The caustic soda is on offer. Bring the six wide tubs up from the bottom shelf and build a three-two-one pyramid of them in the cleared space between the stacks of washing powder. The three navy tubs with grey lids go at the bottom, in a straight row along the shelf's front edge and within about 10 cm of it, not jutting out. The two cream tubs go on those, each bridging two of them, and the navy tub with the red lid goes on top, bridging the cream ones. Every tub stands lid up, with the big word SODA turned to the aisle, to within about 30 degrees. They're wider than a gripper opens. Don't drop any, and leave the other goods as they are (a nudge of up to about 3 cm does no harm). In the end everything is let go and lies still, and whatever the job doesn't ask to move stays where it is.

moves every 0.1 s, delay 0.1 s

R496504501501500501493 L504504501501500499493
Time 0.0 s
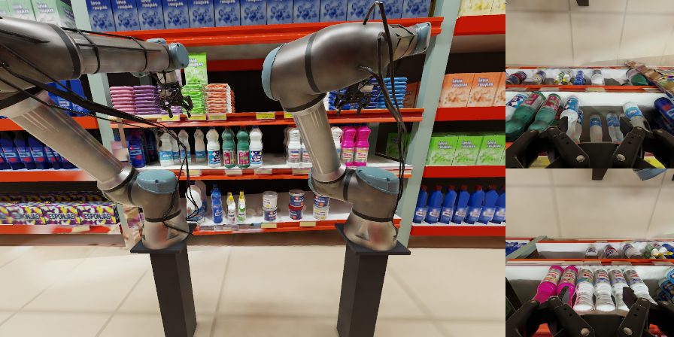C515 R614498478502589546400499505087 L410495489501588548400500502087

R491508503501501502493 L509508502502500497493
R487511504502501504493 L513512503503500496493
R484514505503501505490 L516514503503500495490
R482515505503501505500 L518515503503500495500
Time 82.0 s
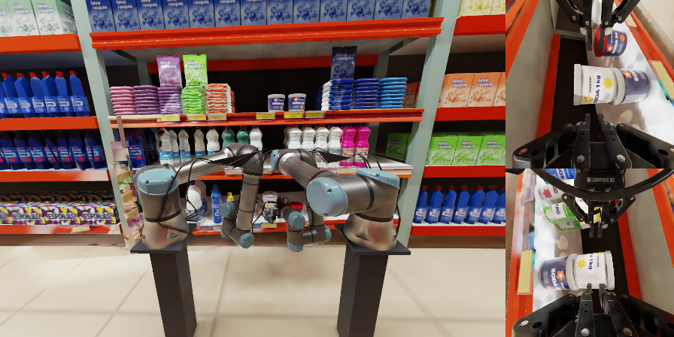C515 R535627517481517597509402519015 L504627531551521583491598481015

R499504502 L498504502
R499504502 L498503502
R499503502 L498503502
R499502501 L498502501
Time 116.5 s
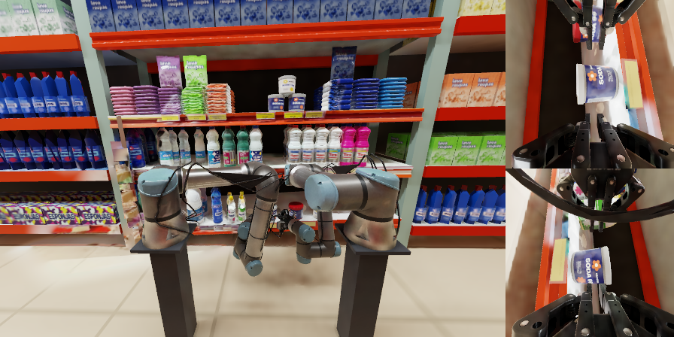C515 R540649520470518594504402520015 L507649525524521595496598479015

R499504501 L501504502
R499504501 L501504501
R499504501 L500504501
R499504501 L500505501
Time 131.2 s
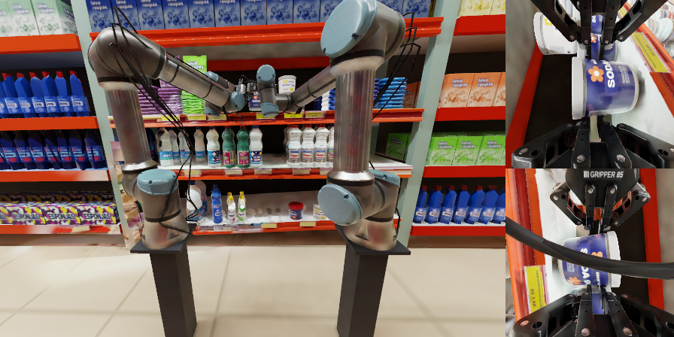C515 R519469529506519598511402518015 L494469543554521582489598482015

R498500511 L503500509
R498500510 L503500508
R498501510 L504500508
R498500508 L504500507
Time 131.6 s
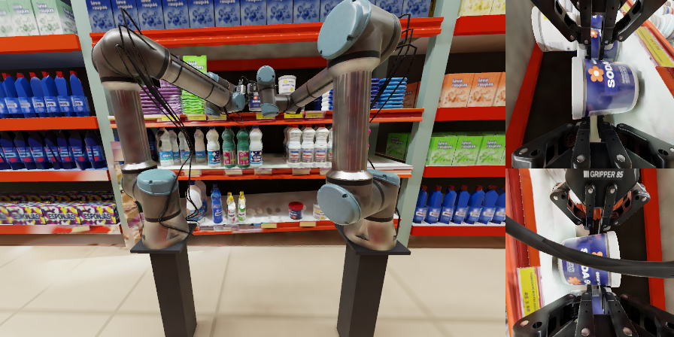C515 R519469532506519598511402518015 L494469546554521581489598482015

R498502507 L504501505
R497503505 L503502504
R497503504 L503503502
R497504504 L503503502
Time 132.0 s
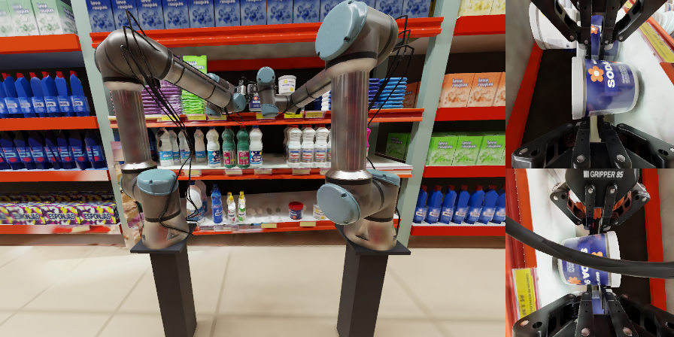C515 R519470534506519598511402518015 L494470548554521581489598482015

R497504503 L503503501
R497503502 L503502500
R497503501 L503502499
R497503501 L503502499
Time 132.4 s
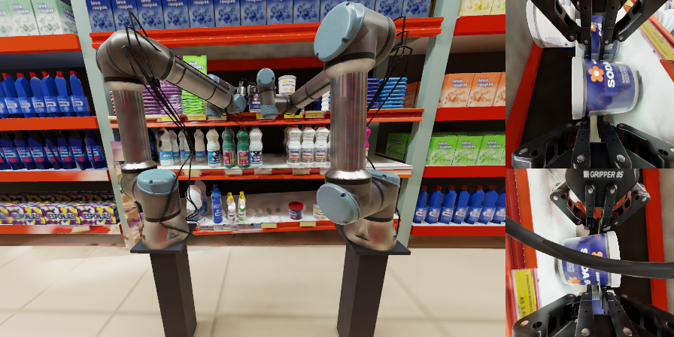C515 R519471535506519598511402518015 L494470548554521582489598482015

R498504500 L503503498
R498504500 L504504498
R498505500 L504504498
R498505500 L504504498
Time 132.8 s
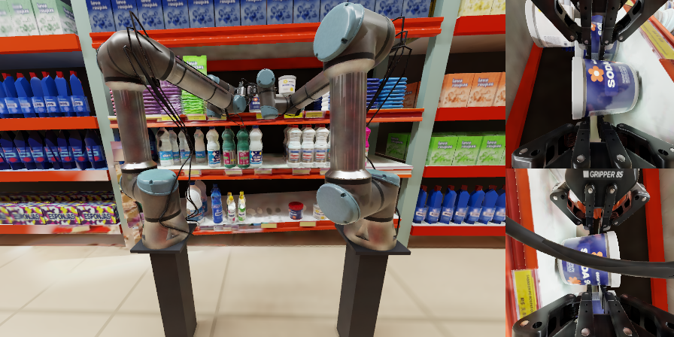C515 R519471535506518598511402518015 L494471549554521582489598482015

R497505500 L503504498
R497505499 L503504498
R497505499 L503504498
R497505499 L503504498
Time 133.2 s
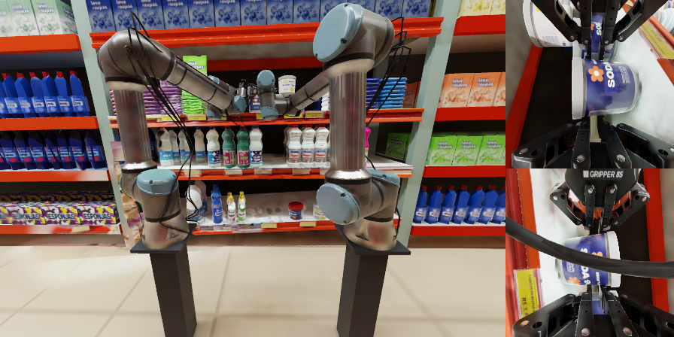C515 R519472535506518598511402518015 L494472549554521582489598482015

R497504499 L503503497
R497503499 L503503497
R497503499 L503503498
R497502499 L503503498
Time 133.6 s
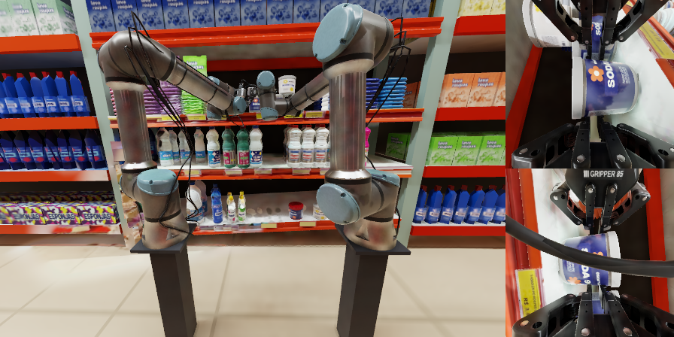C515 R519473535506518598512402518015 L494472549554521582489598482015

R497502499 L503502498
R497502499 L503502498
R497502499 L503502498
R497502499 L503502498
R499501498 L501501499
R501501497 L499500500
R501501494 L497501499
R501500492 L495500498
R499499489 L492500495
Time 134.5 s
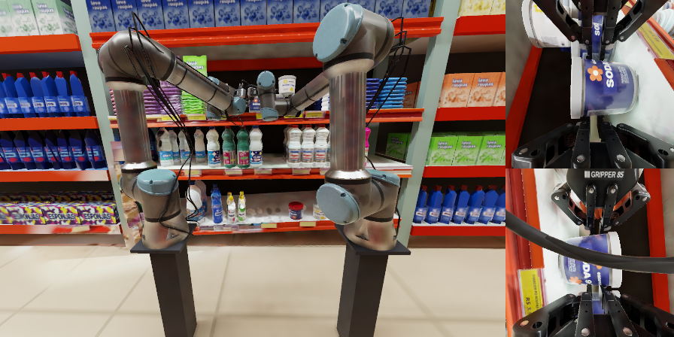C515 R519473535505519598511402518015 L494473549555521581489598482015

R497498486 L490500491
R494499482 L488499486
R492499480 L487499483
R492499478500499500500 L488499480500499501500
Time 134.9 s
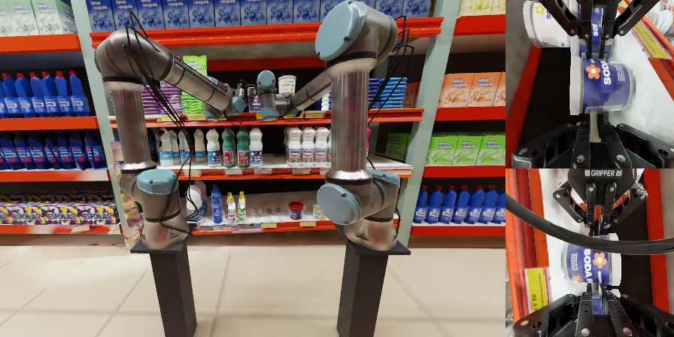C515 R519473532505519598511402518015 L492473547555521581489598482015

R492499478 L489499478
R495498478499497501500 L492499477499497501500
R497498478498497501500 L494498475498496501500
R500498479498496502500 L498498475497495501500
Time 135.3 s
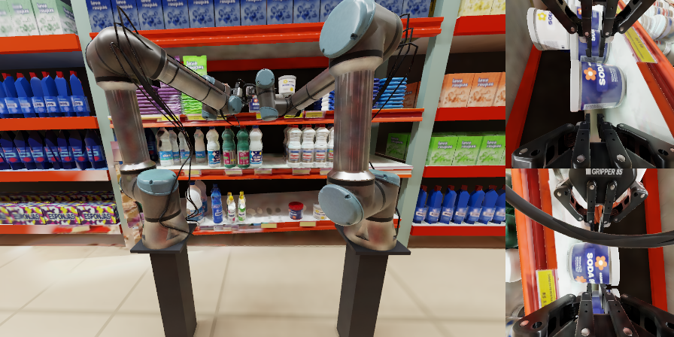C515 R517473527504519598511402518015 L490473542554522581488598482015

R503498480497495502500 L500498475497494501500
R504498481497495502500 L503498475497494502500
R506498482496495502500 L504498475497493502500
R505498486497496501500 L503499480497495502500
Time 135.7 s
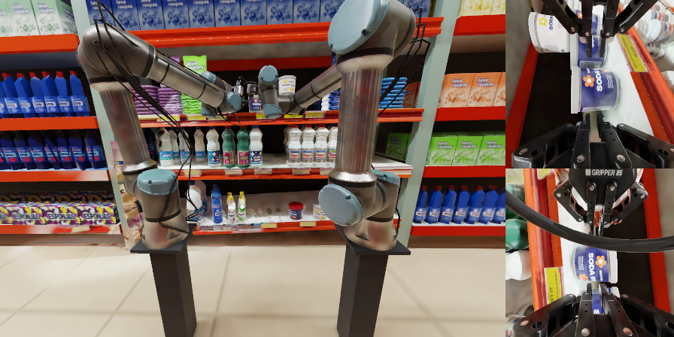C515 R517473523500521598512403521015 L490472537550524583488597479015

R507499486497496501500 L504499480497494501500
R508499487497496501500 L505500480497494501500
R509500486497495501500 L507500479497494501500
R510500485496495501500 L508500478497493501500
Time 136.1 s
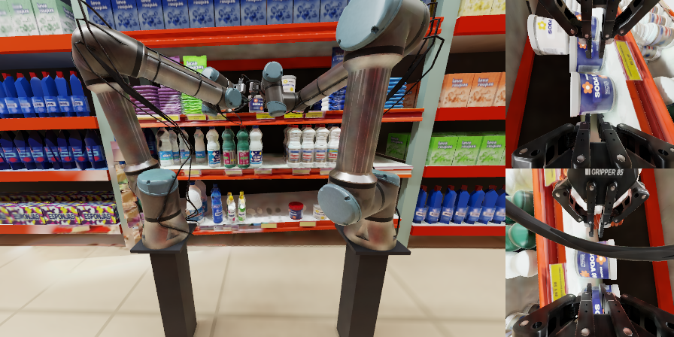C515 R519473519496524597512404524015 L491472532545527585488596476015

R508500488497496501500 L506500482497495501500
R508501488497496501500 L506501482497494501500
R509502488497496501500 L507502482497494501500
R507502490498497501500 L505502485498495501500
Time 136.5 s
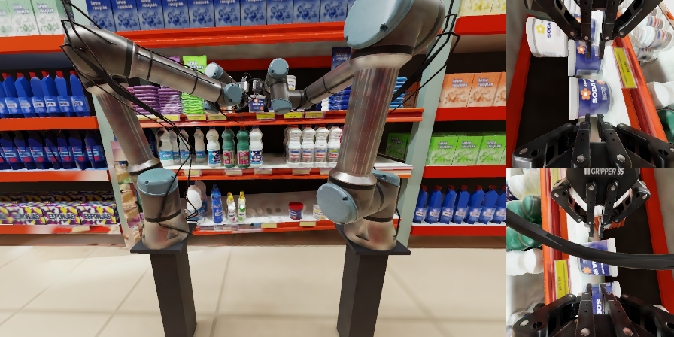C515 R521473517493527596512405527015 L493472527541530586488595473015

R508503489498496500500 L506503484498495501500
R509504489498496500500 L507505483498495500500
R508504491499497500500 L506504487499496500500
R509506490499497500500 L506506486499496500500
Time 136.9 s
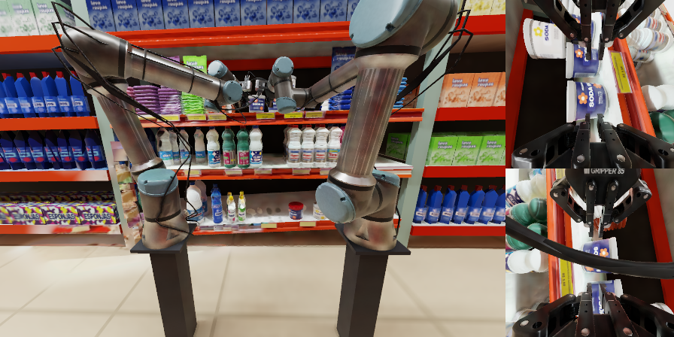C515 R522473514489529595511405530015 L494473524537532587488595470015

R510508490499496500500 L507508485499496500500
R511510490499496499500 L508511484499496499500
R512513489499496499500 L509513484500496499500
R512514489500497499500 L509515484500496499500
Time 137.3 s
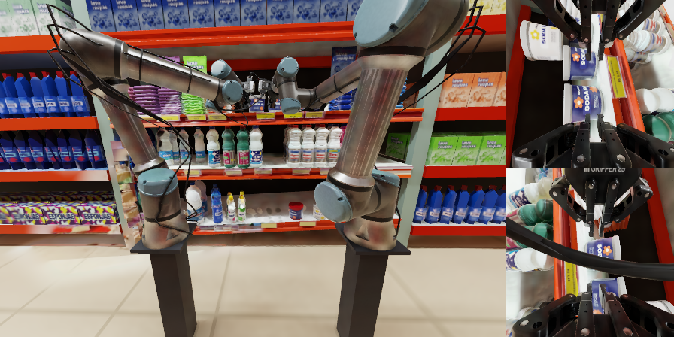C515 R525475512487530595510406531015 L496475520534533588489595469015

R512515490500497499500 L509516485500496499500
R512516491501498498500 L509517486501497499500
R512518492 L509518488501498498500
R512519493502499498500 L509519489502498498500
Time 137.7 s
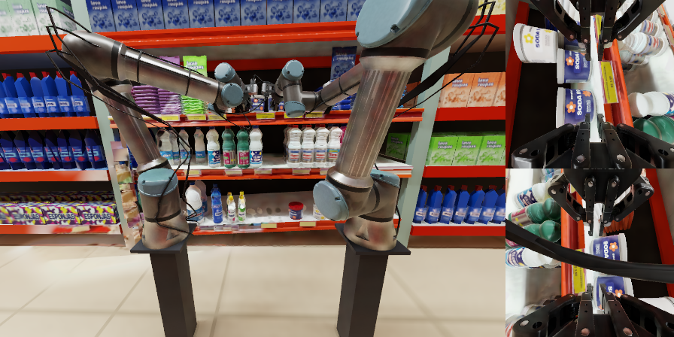C515 R527479510485530594509405532015 L499479517531532589491595469015

R512519493502499498500 L509520490502499498500
R512520494503499498500 L509521491502499498500
R512520495503500498500 L509522492503500498500
R512520496503500498500 L509522494503500498500
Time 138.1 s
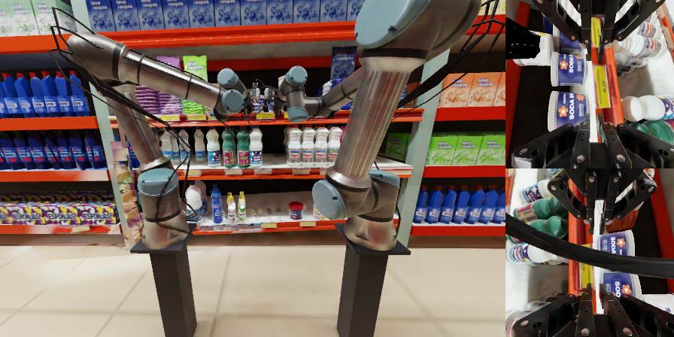C515 R530484509484529594507405530015 L501483515531531590493595470015

R511521496503500498500 L509522494503500498500
R511521497503500498500 L509522495503500498500
R511522497503500499500 L509522495503500498500
R510522498504501499500 L509522496503501498500
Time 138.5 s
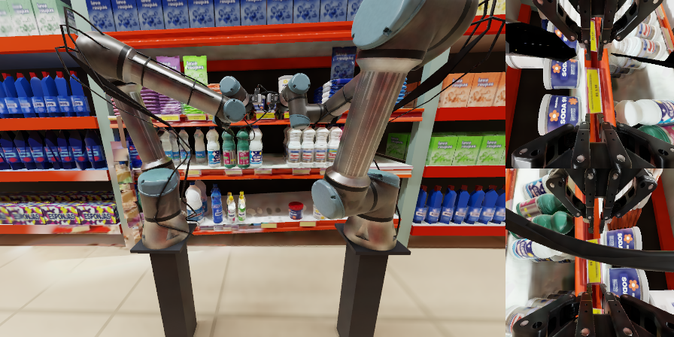C515 R533489508485527595505404528015 L503489513531528591494596473015

R510522498504501499500 L509522497503501498500
R510522499504501498500 L510522497503501498500
R511522499504502498500 L510523498504501499500
R511522499503502498500 L510523498504502499500
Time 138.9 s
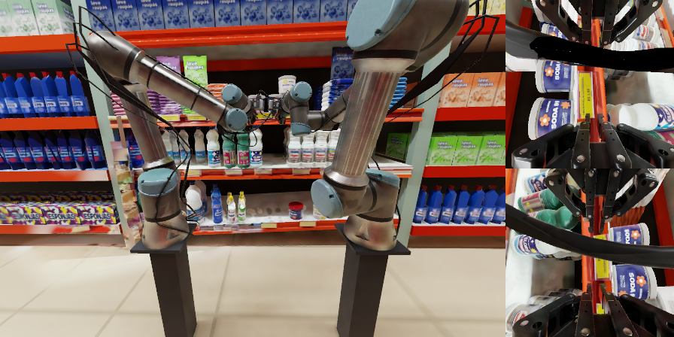C515 R535494508486524596505403525015 L505494513532525591496597475015

R511522499503502498500 L510523498504502499500
R511523499503502499500 L509523498504502499500
R510522499504501499500 L509522498503502498500
R510522500504501499500 L509522498503501498500
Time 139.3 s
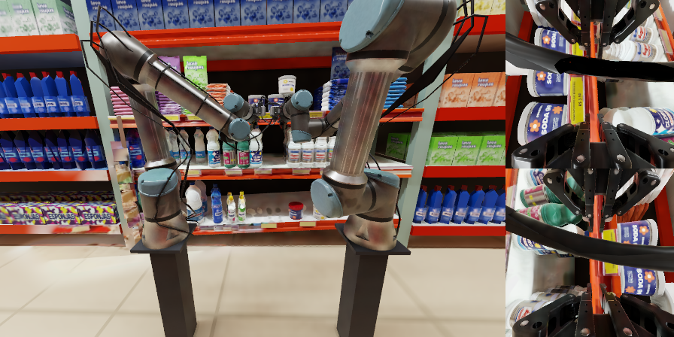C515 R538499508488522597504403522015 L508499512534522592496597478015

R510522500504501499500 L509522499503502498500
R510522500504502499500 L509522499504502499500
R510522500504502499500 L509523499504502499500
R510522499503502498500 L510523499504502499500
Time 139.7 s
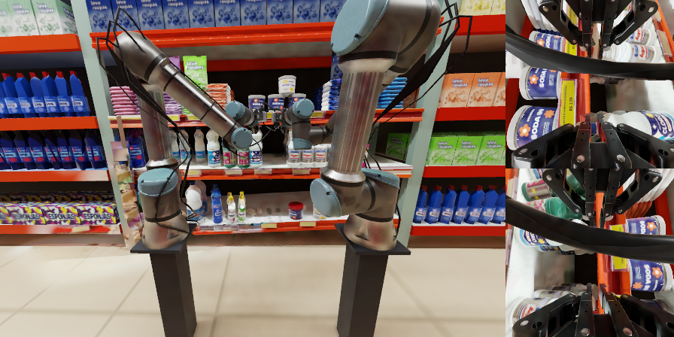C515 R540505508489518598503402519015 L510504512535519592497598481015

R511523499503502498500 L510523499504502499500
R511523499503502498500 L510523499503502499500
R510522500503502499500 L509522499503502499500
R510522500504502499500 L509522500503502499500
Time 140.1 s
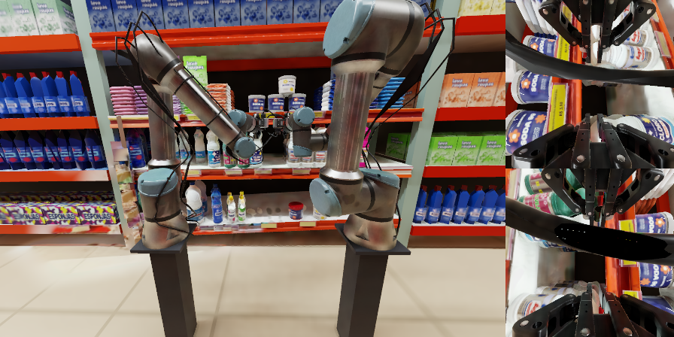C515 R542510508490516598502401516015 L513510512537516592497599484015

R510521500504502499500 L509522500503502499500
R510522500504502499500 L510522500503502499500
R511522500503502499500 L510522500503502499500
R511522500503502499500 L510522500504502499500
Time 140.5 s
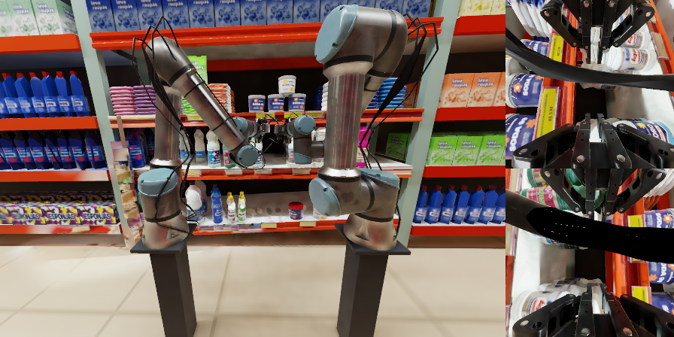C515 R545515508492513599502401513015 L515515512538513591498599486015

R511522499503502499500 L510522500504502499500
R510522499503502499500 L510522500504502499500
R510522499503502499500 L510521499503502499500
R510522499503501499500 L510521499503502499500
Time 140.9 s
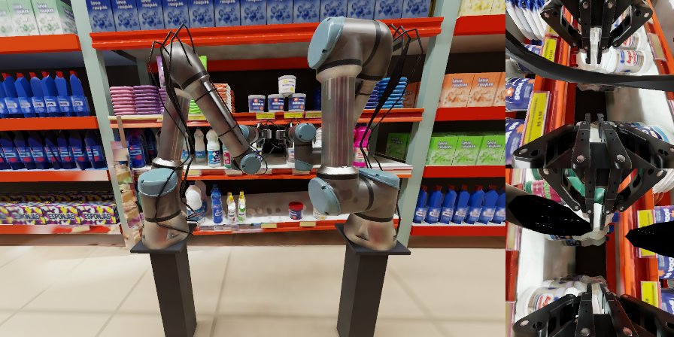C515 R547521508494511599502401511015 L517521513540510591498599489015

R510522500503501499500 L510521499503502499500
R510522500503501500500 L510522500503502499500
R510522500503502500500 L510522500503502499500
R510522499503502500500 L510522500503502499500
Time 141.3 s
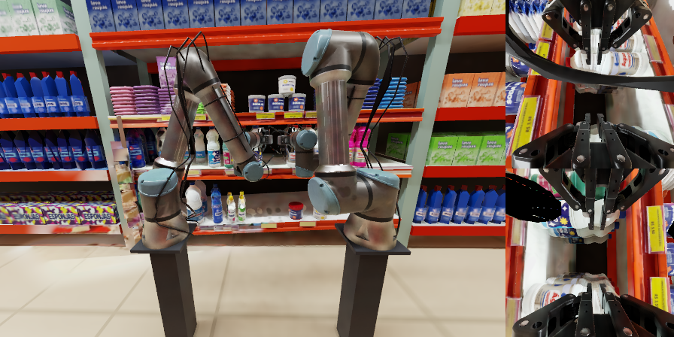C515 R550526509495508600501400508015 L520526513541508591499600492015

R510522499503502499500 L510522500503501499500
R511522499503502499500 L510522500503501499500
R510521499503502499500 L510521500
R510521499503501499500 L510521499502502500500
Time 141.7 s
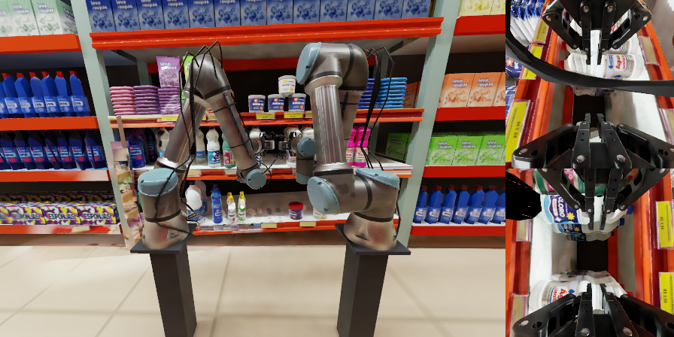C515 R552531509497506600501400506015 L522531513542506590499600494015

R510521499 L510521499502502500500
R511522499502501500500 L510521499
R511522499502501500500 L511522500502501499500
R511522499 L511522500502501499500
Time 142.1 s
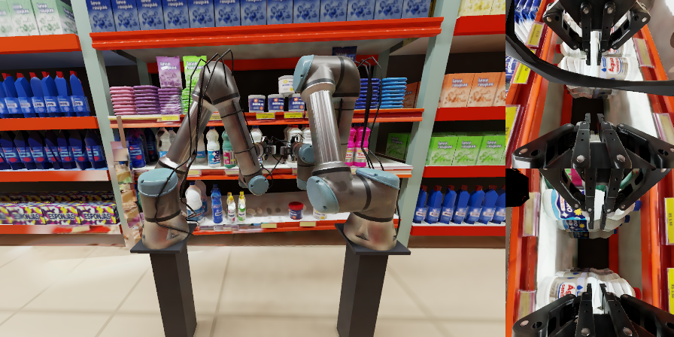C515 R554536509497504600501400504015 L525536513543504590499600496015

R511522499502501500500 L511522500503501499500
R511522499502501499500 L511522499503501499500
R510521499502502499500 L510521499
R510521498 L510521499
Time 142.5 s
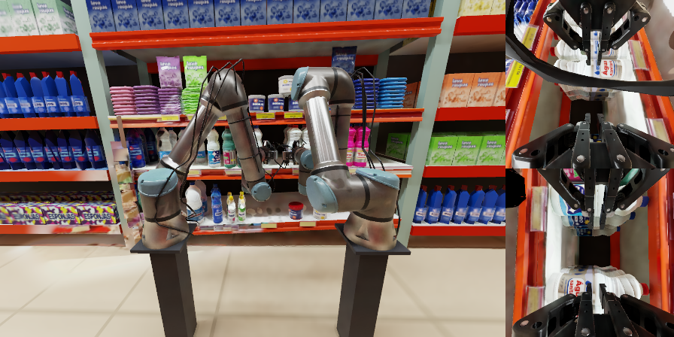C515 R557542509498502600501400502015 L527542513544502590500600498015

R510521498502501500500 L510521499502501500500
R511521498 L511521499
R511521499502501500500 L511521499
R511521499 L511522499501501500500
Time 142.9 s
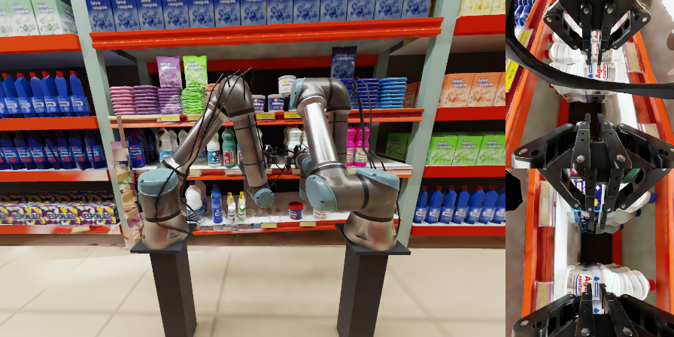C515 R559547508499501600500400501015 L530547513545501590500600499015

R511522499 L511522499
R511522498502501500500 L511522499502501499500
R510521498 L511521498
R511520498 L511521498
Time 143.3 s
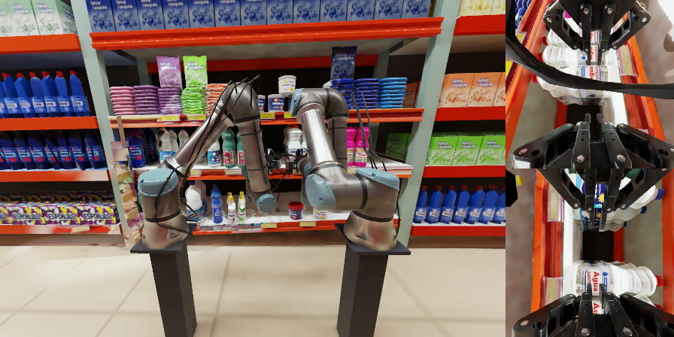C515 R562552508500500600500400500015 L532552513545500589500600500015

R511520498 L511521498
R511521498 L511521498
R511521498 L511521499
R512521498501500499500 L512521499
